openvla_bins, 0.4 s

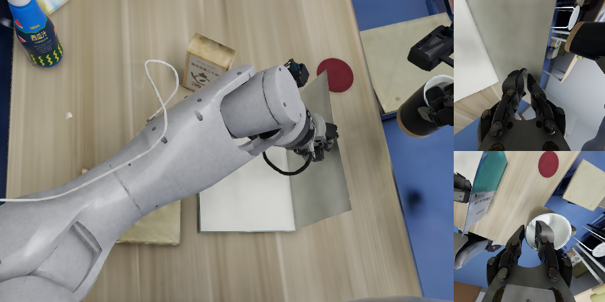R 338 -72 704, -28 2 96, 77 -59 24, 20. L 173 -11 744, 55 20 81, 83 -24 -50, 0. Camera 859, 15 -31 -94

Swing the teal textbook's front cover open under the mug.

128 128 128 128 128 128 0 154 148 154 129 128 128 0
